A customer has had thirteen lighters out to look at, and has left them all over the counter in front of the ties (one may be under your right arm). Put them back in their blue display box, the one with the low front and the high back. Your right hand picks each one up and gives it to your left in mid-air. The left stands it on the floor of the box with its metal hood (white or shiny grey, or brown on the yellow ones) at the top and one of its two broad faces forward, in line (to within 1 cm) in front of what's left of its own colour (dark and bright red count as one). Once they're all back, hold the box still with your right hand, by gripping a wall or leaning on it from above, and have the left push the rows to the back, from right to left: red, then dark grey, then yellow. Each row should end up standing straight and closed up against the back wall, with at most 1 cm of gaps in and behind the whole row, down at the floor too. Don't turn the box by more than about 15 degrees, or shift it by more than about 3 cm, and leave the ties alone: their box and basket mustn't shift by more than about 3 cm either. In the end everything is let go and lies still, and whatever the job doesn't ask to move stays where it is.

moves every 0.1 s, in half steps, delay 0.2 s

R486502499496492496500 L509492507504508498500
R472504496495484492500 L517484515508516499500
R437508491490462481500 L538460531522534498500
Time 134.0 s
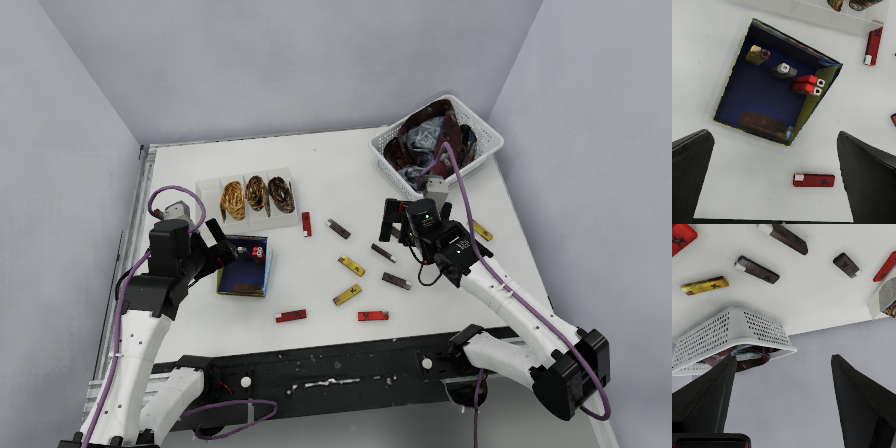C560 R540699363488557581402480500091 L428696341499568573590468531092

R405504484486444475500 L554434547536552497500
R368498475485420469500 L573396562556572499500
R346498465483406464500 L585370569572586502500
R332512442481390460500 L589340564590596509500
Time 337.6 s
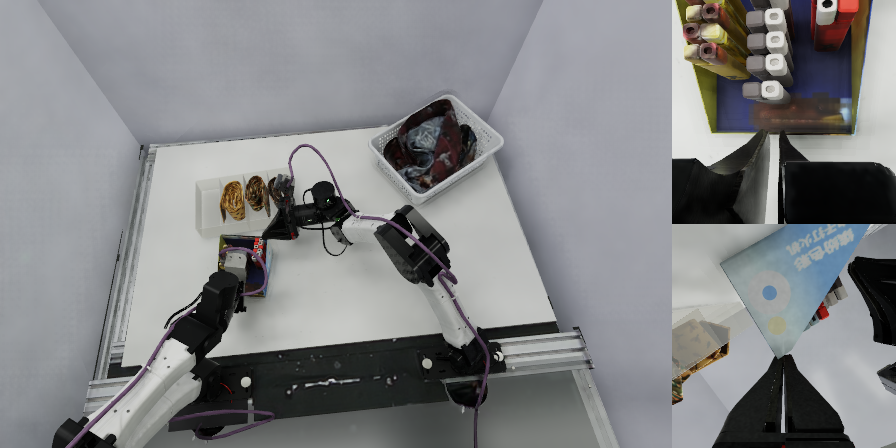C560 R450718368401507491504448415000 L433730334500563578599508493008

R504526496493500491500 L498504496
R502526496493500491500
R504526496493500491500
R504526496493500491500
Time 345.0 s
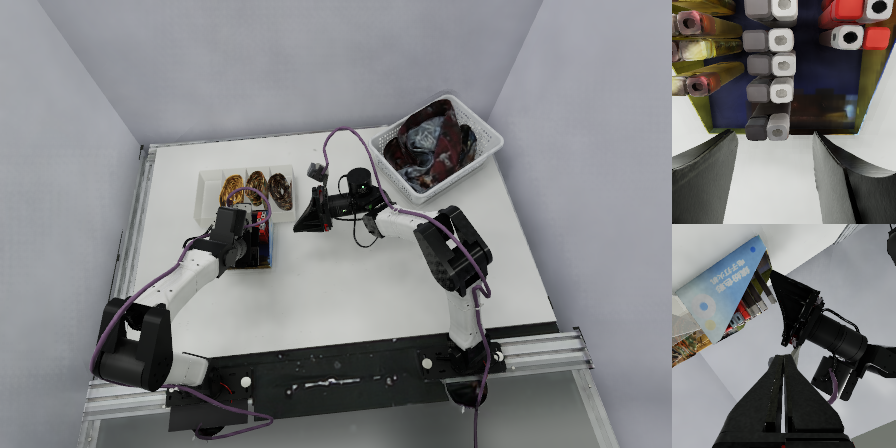C560 R473708368401510491502445417000 L434733356497586551600501503056

L509502511504498494500
L507498511504498494500
L507498509504498494500
L507498507502498494500
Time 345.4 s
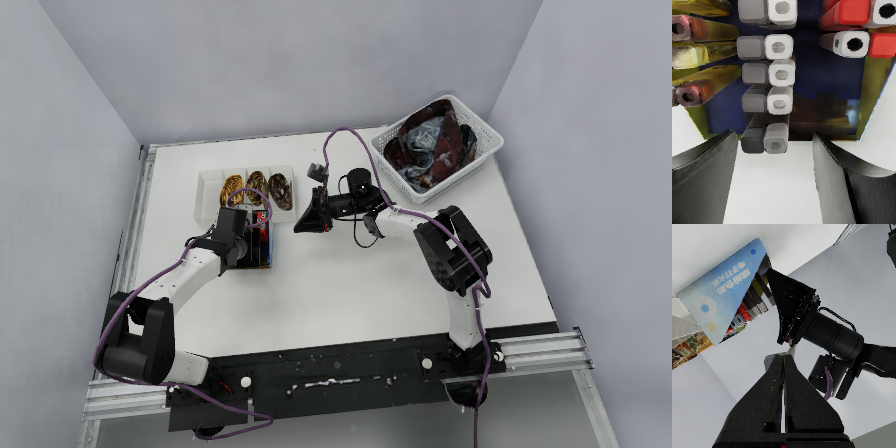C560 R473708367401510491502444417000 L434734357497586551600501503056

L508498505502498494500
L508498505502498494500
L508500505
L506500504
hold
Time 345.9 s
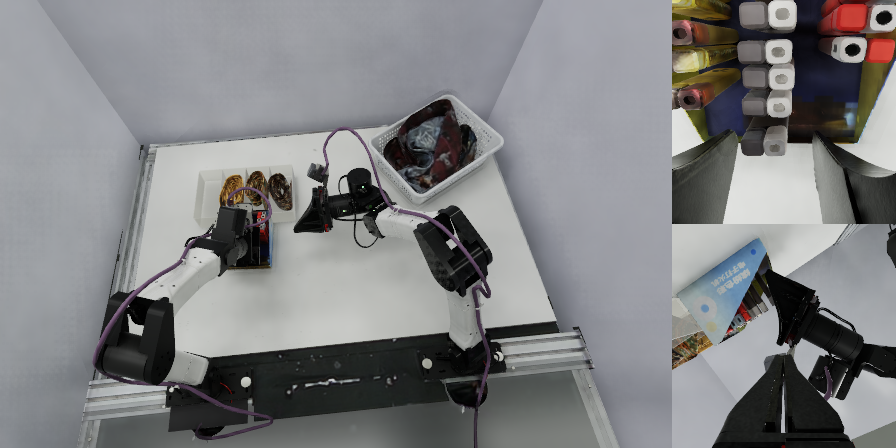C560 R473708367401510491502444417000 L435734357498585552600500504056

hold
hold
hold
hold
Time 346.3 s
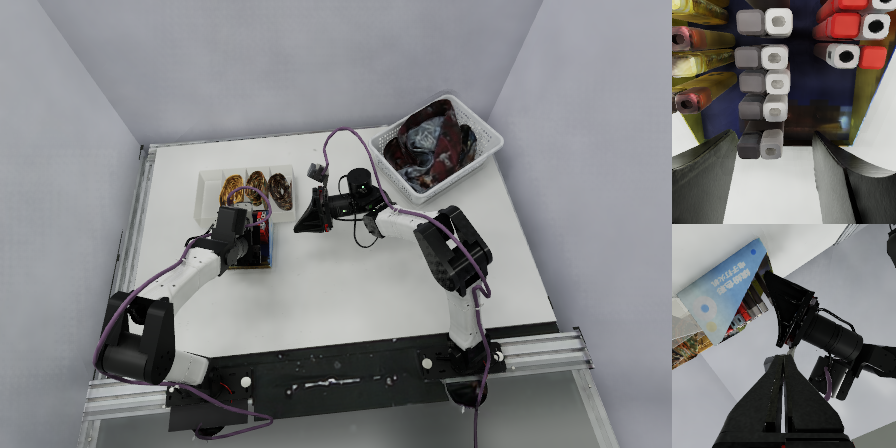C560 R473708367401510491502444417000 L435734358499585553600499505056

L498504498
L498506496
L498512496
L498518496
L499524494
L497530492
L497528490
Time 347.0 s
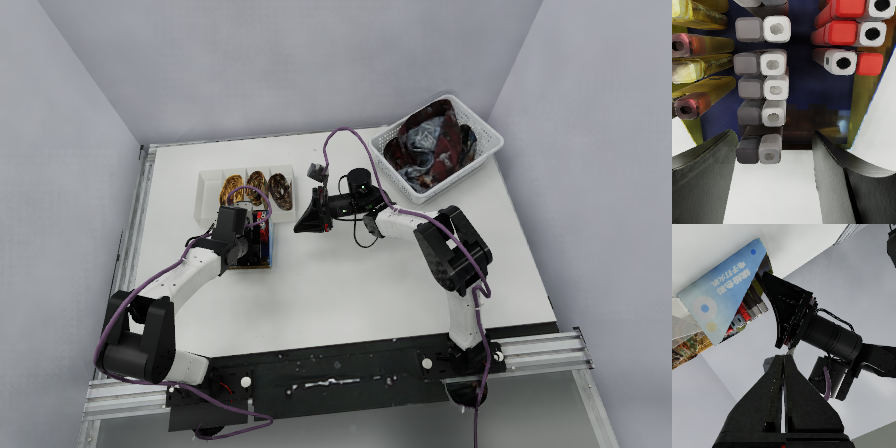C560 R473708367401510491502444417000 L436735359499584554600498505056

L497526490
L497520488
L497516486
L498512482
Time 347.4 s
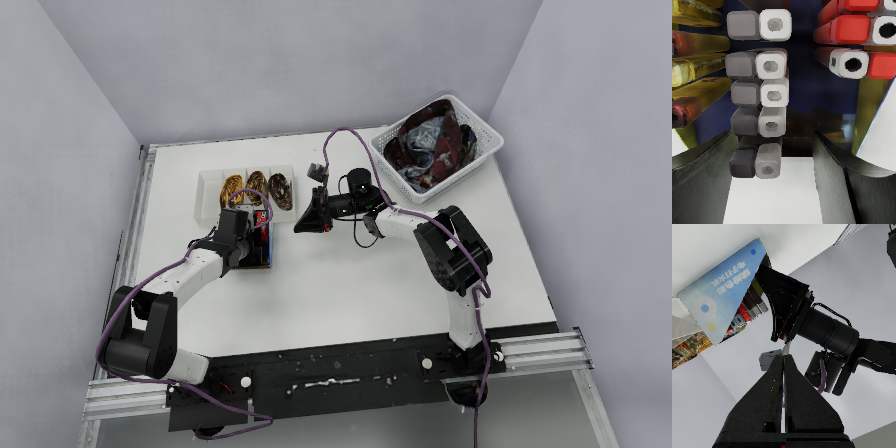C560 R473708367401510491502444417000 L435737358499585553600498505056

L498508482
L500506480
L500504478
L500500478
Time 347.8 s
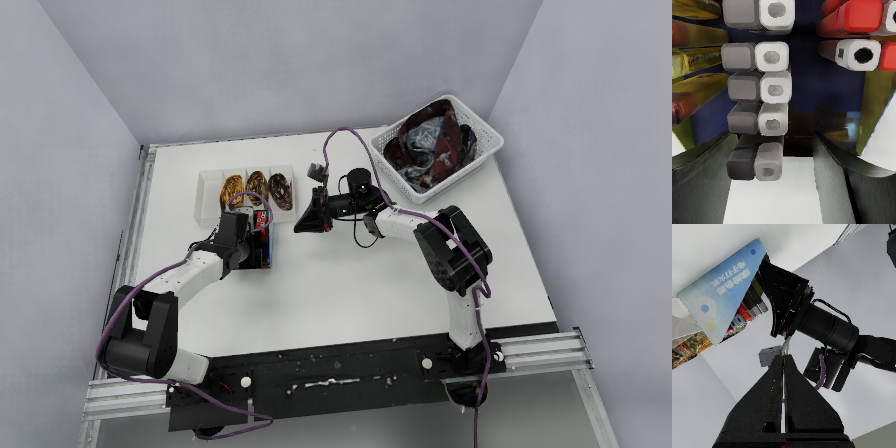C560 R473708367401510491502444417000 L435739357499585552600499505056

L502498476500504500500
L500498472
L501500468
L499502464496506502500
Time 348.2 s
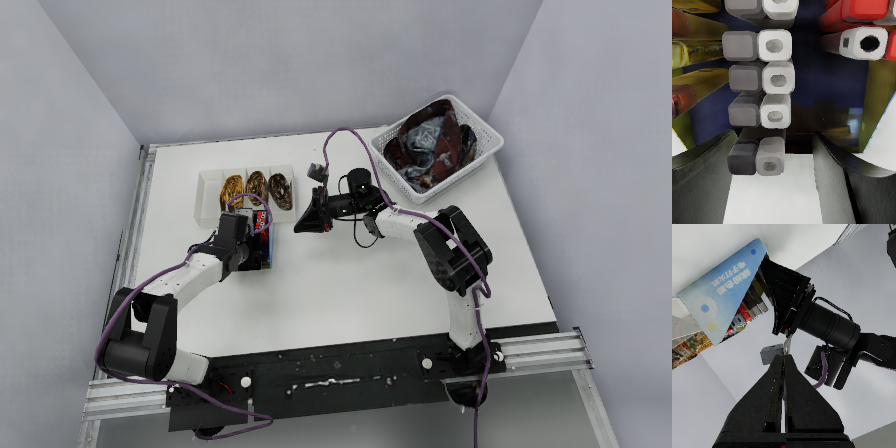C560 R473708367401510491502444417000 L435739356499585553600498505056

L499504460496506502500
L498506456496506502500
L498508452494508503500
L496510450492508503500
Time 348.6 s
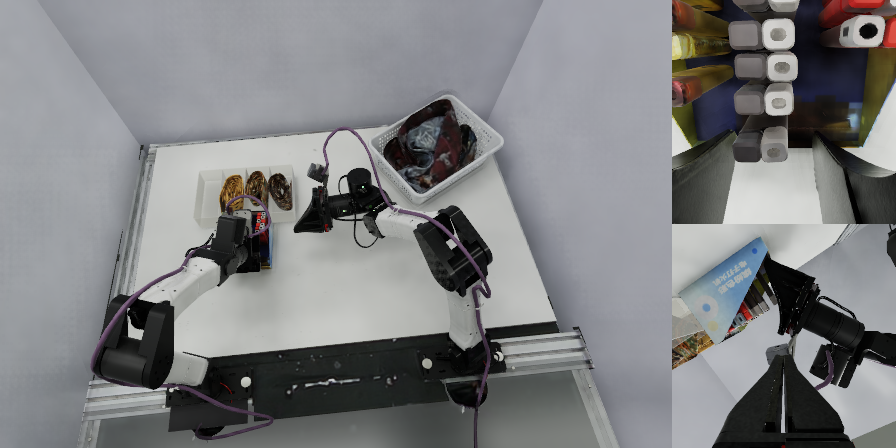C560 R473708367401510491502444417000 L435738355499583555600498505056

L496512448492510503500
L495514443490510503500
L495514439490512505500
L497516438488512505500
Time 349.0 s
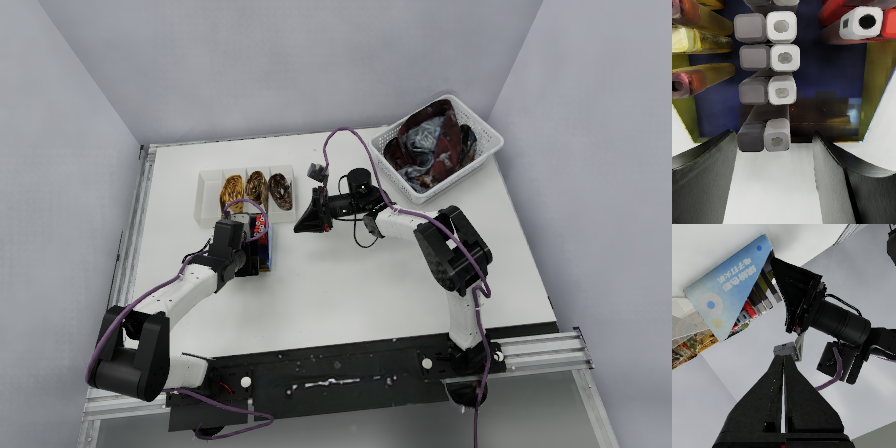C560 R473708367401510491502444417000 L434737352500582557600497504056

L495518437488512505500
L493520435485512507500
L494522433485512507500
L495522435485512507500
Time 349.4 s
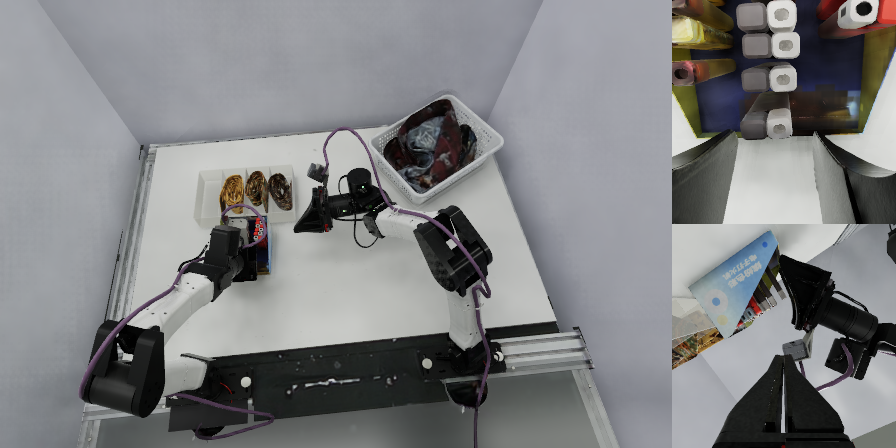C560 R473708367401510491502444417000 L434736348502581558600496503056

L497516444490512505500
L498508454492512505500
L498508458494512503500
L498510458494512505500
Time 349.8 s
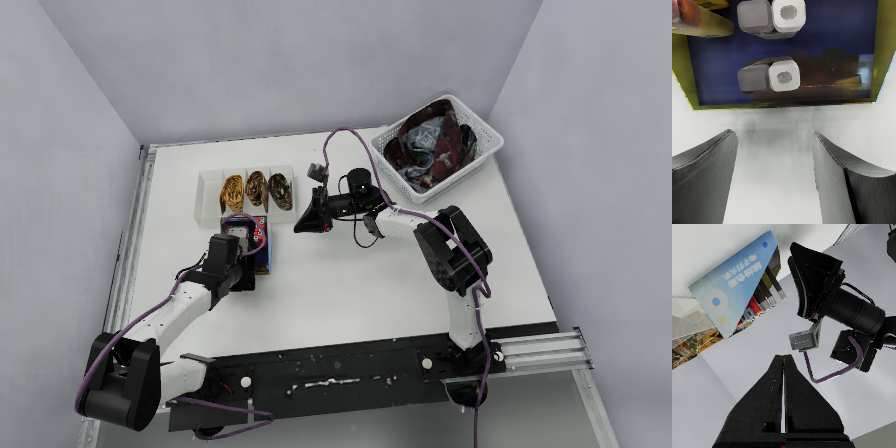C560 R473708367401510491502444417000 L433738342502583555600497501056

L498512458492512505500
L497510462492510505500
L499510464494510505500
L499512466494510505500
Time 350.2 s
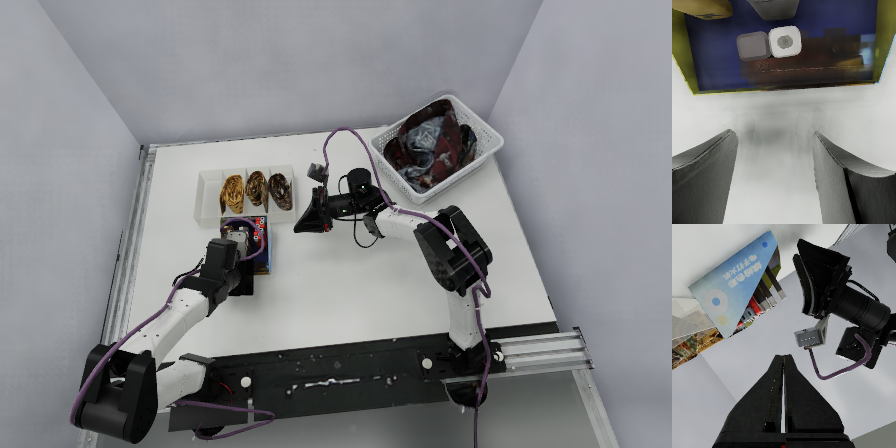C560 R473708367401510491502444417000 L433737340503584555600497499056

L499512468494510505500
L498510474494508505500
L498510476494508505500
L498510476494508505500
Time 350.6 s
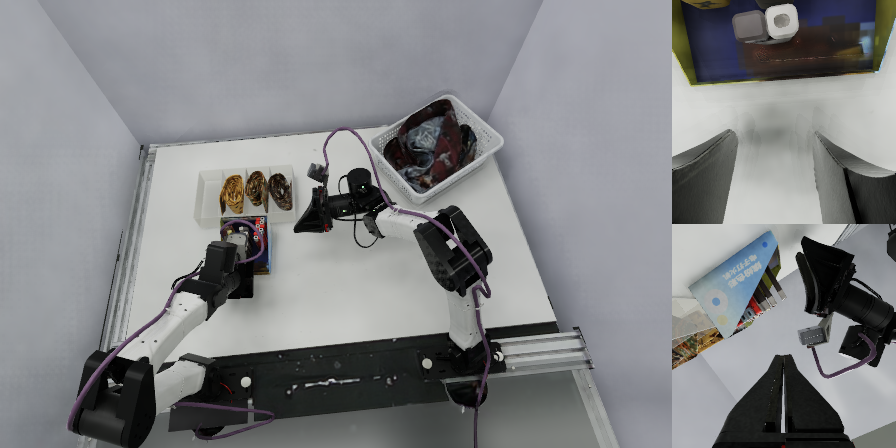C560 R473708367401510491502444417000 L433737339503583555600497498056

L498510478494508503500
L498508480494506503500
L499506488496504504500
L499504494
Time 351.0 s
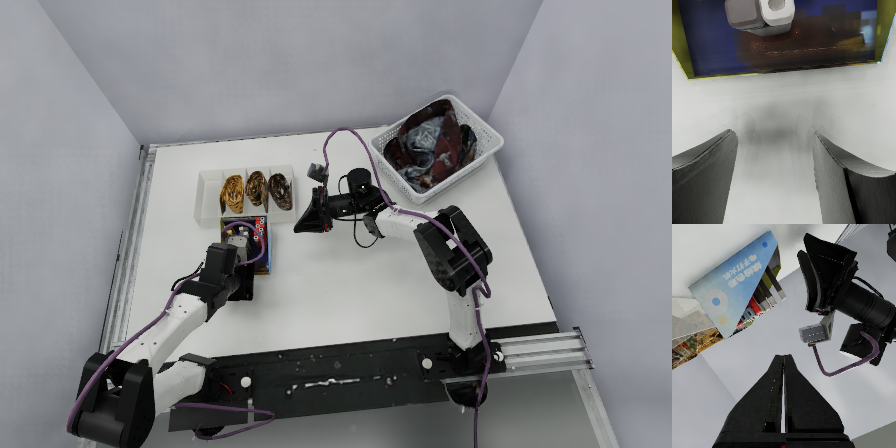C560 R473708367401510491502444417000 L433738337504584553600498496056

L500502498
hold
hold
hold
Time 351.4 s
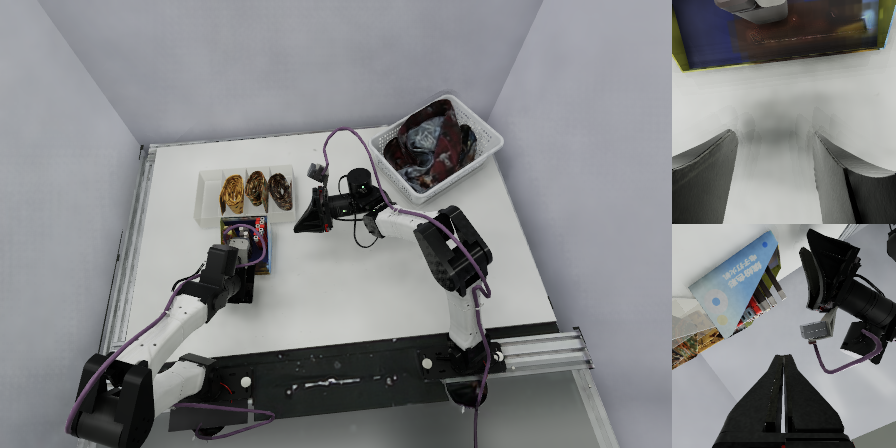C560 R473708367401510491502444417000 L433739335504585552600499495056

R508498503 L507494507500498498465
R516496503 L515490511500496498465
R532492503 L534476521500492498474
R548488504 L549464532500488498500
R556484503 L562446545504480498500
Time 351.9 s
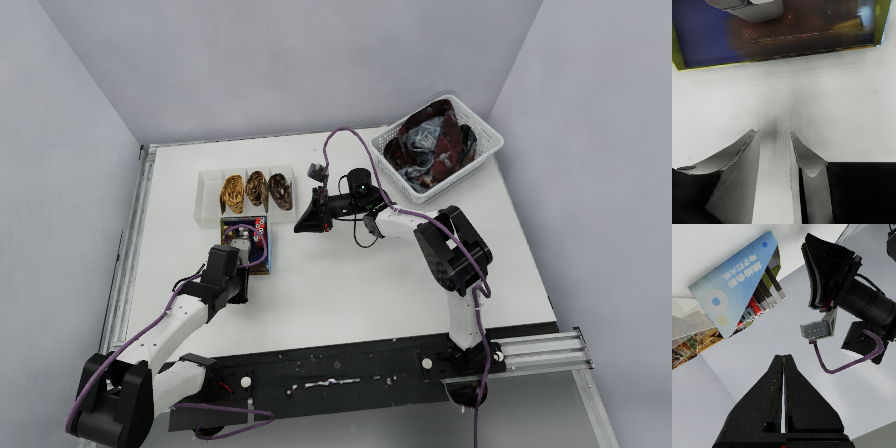C560 R473708368401510491502444417000 L435739335504586550600499493021

R554478501 L568440552508476499500
R539482495 L562446551508472499500
R527492490 L554456549508472499500
R515500489 L531470557506474499500
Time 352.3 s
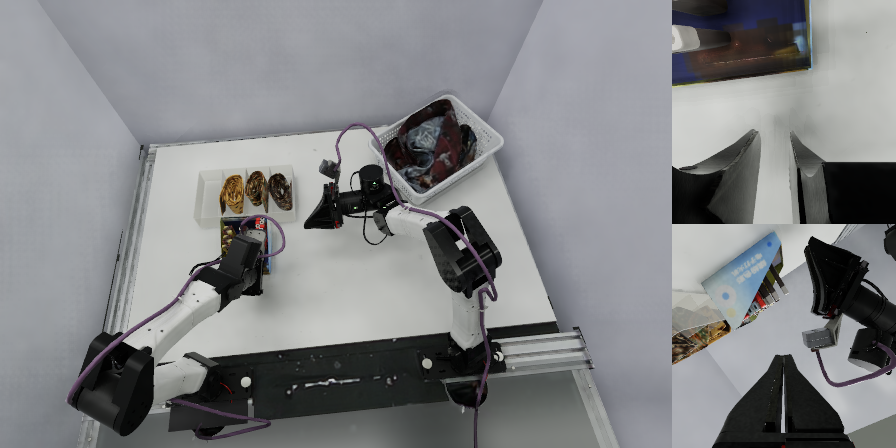C560 R481705369401510493501445417000 L447733340504586551600499494021

R511504489 L515480561506478500500
R511502493 L500488568506482500500
R508500495 L494494572506486500500
R508500495 L492498570508488499500
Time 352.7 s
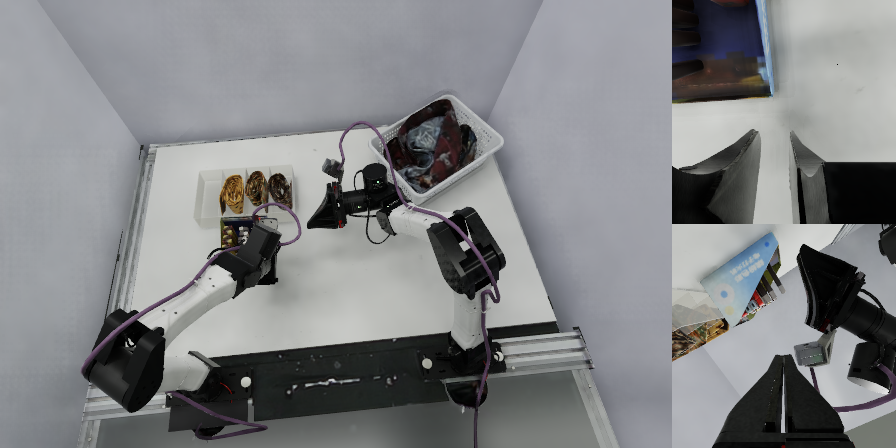C560 R481705369401510492502445417000 L452731346501586551600499500021

R508500495 L496502568510490497500
R506498497 L503506558512494497500
R504498498 L506508553512496495500
L508510547512498495500
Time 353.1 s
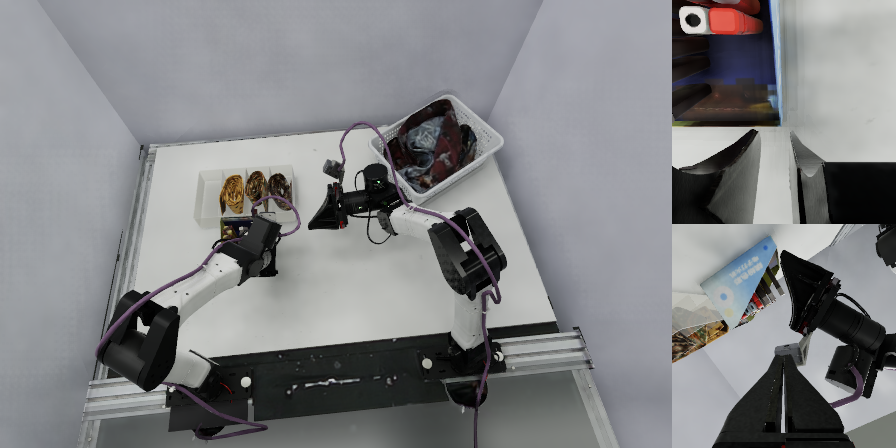C560 R482705368401510491502444417000 L450735350497587549600501504021

L506512543512498495500
L505512535510498497500
L502514526508498497500
L498510520506498499500
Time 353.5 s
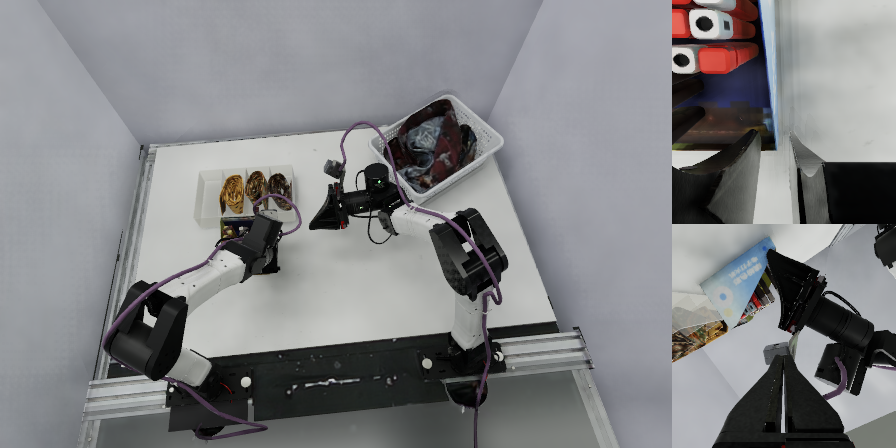C560 R483705368401510491502444417000 L451737354498585552600499504021

L497506518
L497504516
L497502516
L497504514
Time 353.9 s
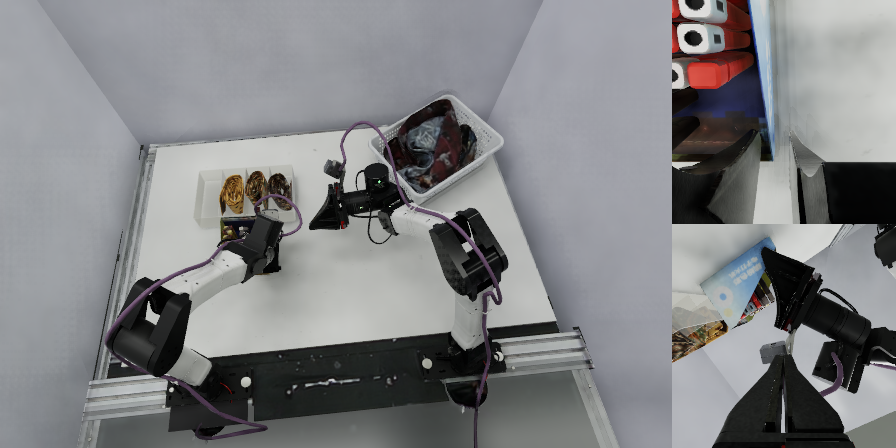C560 R483705368401510491502444417000 L451738355499585553600499504021

L497504514
L497502512
L497500508
L500498506
